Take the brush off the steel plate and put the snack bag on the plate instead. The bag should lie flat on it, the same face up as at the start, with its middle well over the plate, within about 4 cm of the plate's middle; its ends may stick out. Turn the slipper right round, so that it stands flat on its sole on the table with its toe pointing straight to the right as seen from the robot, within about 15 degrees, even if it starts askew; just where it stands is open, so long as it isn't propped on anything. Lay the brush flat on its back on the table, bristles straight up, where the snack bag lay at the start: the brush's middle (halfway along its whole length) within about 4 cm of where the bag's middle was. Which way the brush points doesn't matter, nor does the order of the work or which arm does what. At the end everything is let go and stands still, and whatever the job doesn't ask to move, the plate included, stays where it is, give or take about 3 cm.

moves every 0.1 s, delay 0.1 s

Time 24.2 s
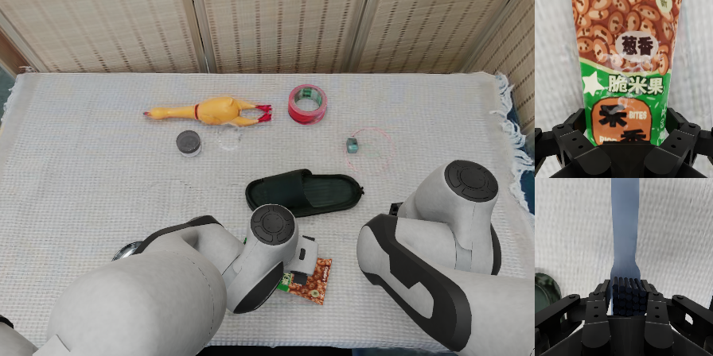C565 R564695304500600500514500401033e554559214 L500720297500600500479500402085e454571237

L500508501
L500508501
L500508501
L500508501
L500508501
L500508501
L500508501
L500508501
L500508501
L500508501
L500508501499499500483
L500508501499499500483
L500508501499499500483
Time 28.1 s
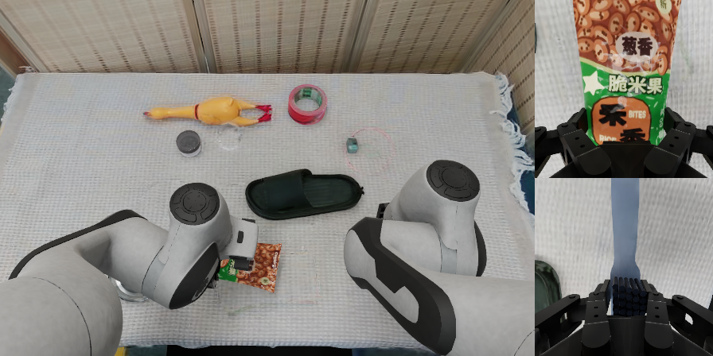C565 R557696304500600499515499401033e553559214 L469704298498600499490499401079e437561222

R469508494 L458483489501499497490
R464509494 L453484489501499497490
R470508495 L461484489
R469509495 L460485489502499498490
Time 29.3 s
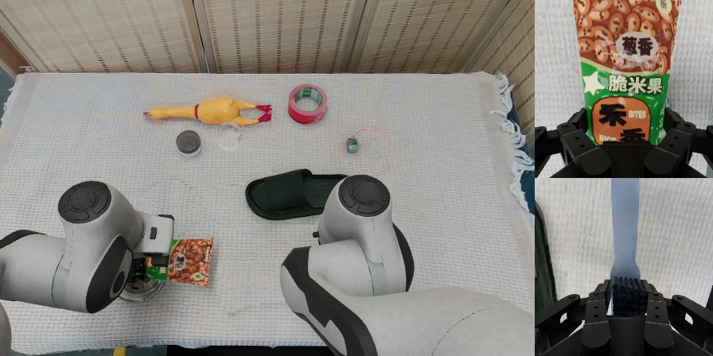C565 R530700299501600498515498401033e547559215 L432702296498600498500498400079e426558215

R463512497502501498490 L469494489501500497490
R463512498 L471496489
R458512499 L477503490
R457512501503501498490 L483510491502501498490
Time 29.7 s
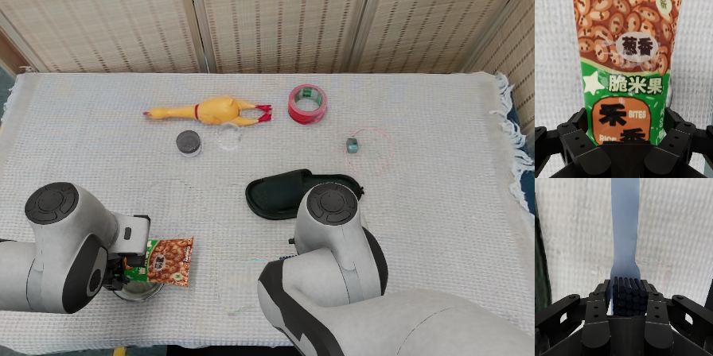C565 R519702296502600498515498401033e543560216 L421702295498600498503498400079e424558214

R460512502503501499490 L490514492
R463512503 L495519493
R469511504 L499520494
R474509504 L500519495
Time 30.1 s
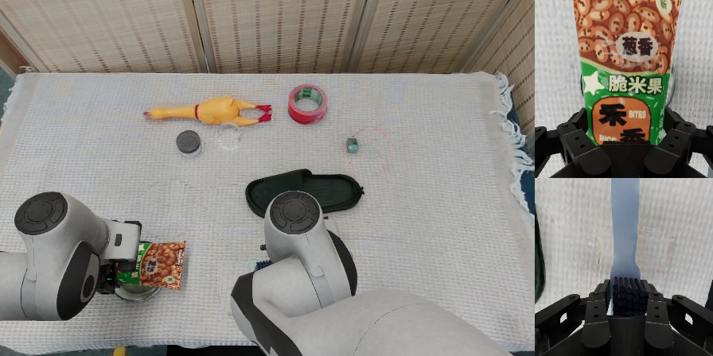C565 R508705294503600499515498401033e539561218 L418706294498600500503500400079e424559217

R478508505 L502517496
R485506505 L503510496
R488506505 L505508497
R489505505502501499490 L506506498
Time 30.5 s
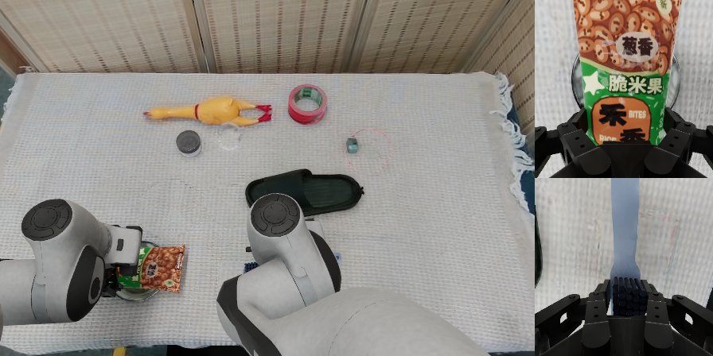C565 R502706294503600499516498401033e537562220 L416712293497600499503499400079e426560223

R489505505 L507506499501501497490
R488505504 L507507499
R490505504 L506506498
R492505504 L505506498
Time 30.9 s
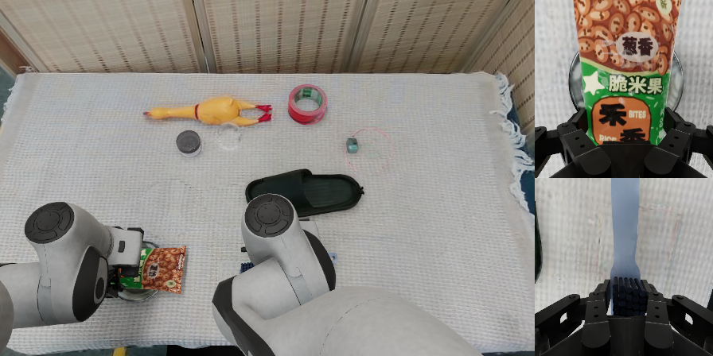C565 R500706294503600499516498401033e536563220 L417714293498600500503500400079e427561226

R495504504 L505506499
R496504505 L505503499
R496503505 L505501500
R496503505 L504500499
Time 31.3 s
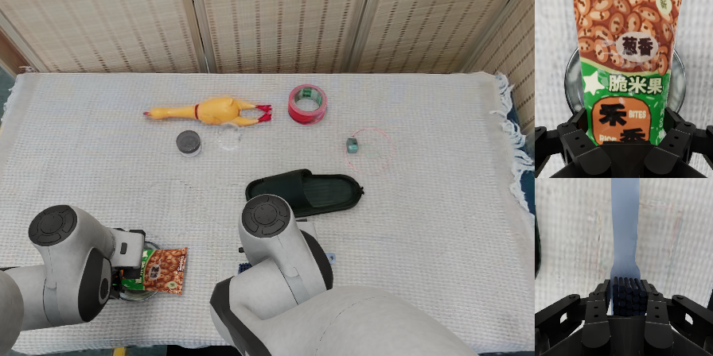C565 R500707294503600499516498401033e535563221 L417716293498600500503500400079e427562228

R496503504 L504500499
R497503504 L504500499
R497503504 L504499499
R497503504 L504499499
R497503504 L504499499
R497503504 L503499499
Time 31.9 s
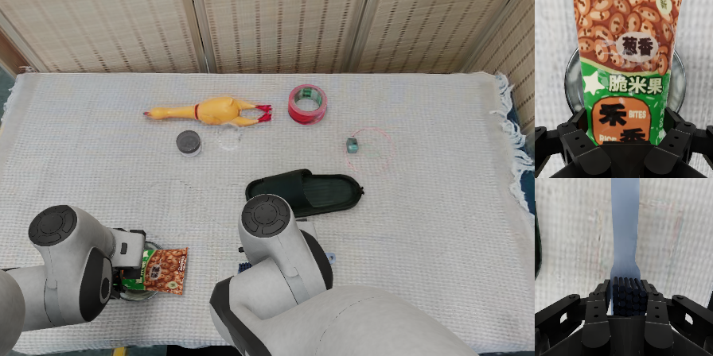C565 R499707294503600499515498401033e535563221 L417716293499600500502500400079e428562228

R497503504 L503499499
R498503504 L502499499
R500502503 L502499499
R502501502
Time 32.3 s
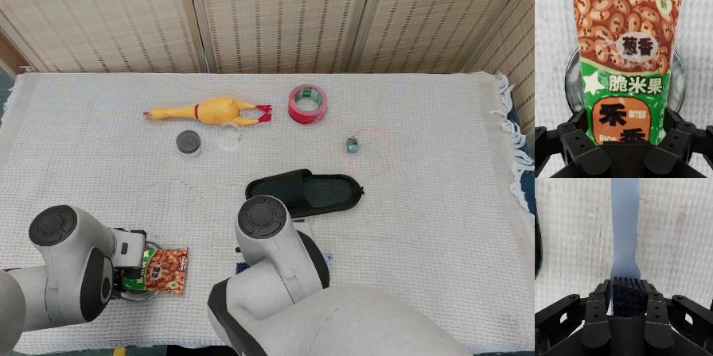C565 R498707294503600500514499401033e534563221 L418716293499600500502500400079e428562228

R503500502
R503499502
R503499502
R503499502
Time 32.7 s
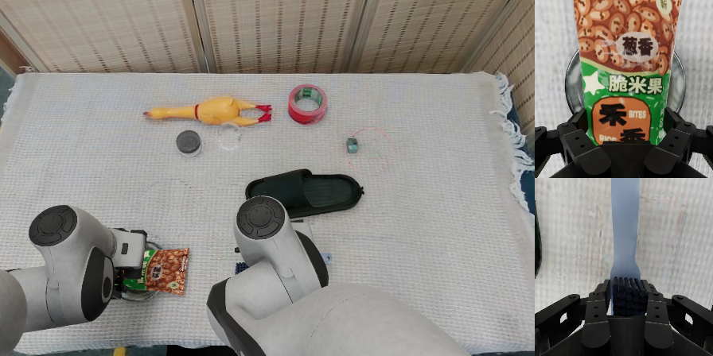C565 R498708294504600500514499401033e534563222 L418716293500600500502500400079e428562228

R503499502
R503499501
R502499501
hold
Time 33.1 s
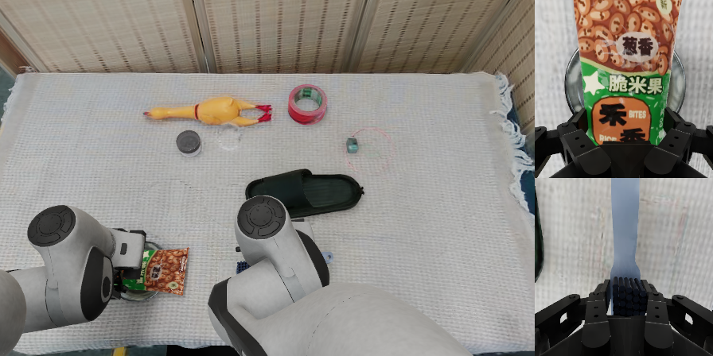C565 R499708295504600500515500401033e534563222 L418716293500600500502500400079e428562228

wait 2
R500510499
R500520499
R500529499
R501535498
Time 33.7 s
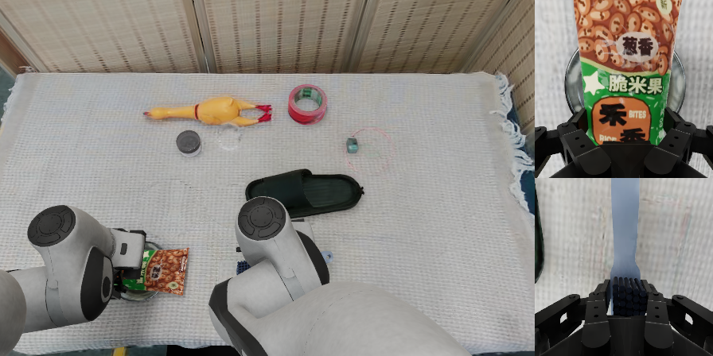C565 R499710295504600501515501401033e533564223 L418716293500600500502500400079e428562228

R500531498
R499524498
R497514499
R496506499
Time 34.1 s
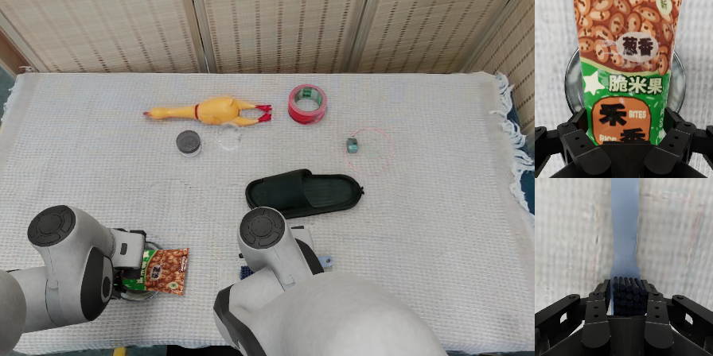C565 R500718295505600501515501401033e529568228 L418716293500600500502500400079e428562228

R496504499
R496504498
R496504498499501502530
R496504498499501502530
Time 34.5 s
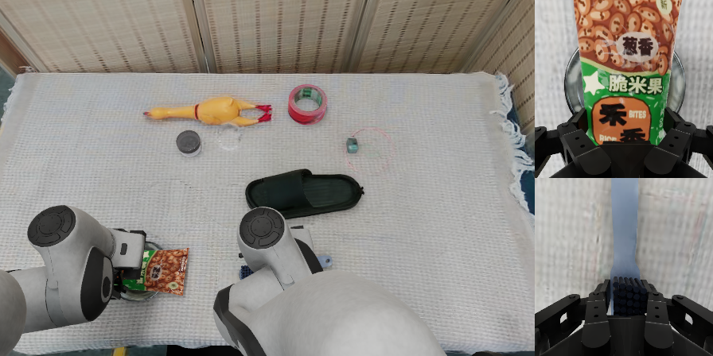C565 R500718295505600502515501401033e529568229 L418716293500600500502500400079e428562228

R496504498499501502530
R496504498499501501522
R497503498499501501509
R497503499
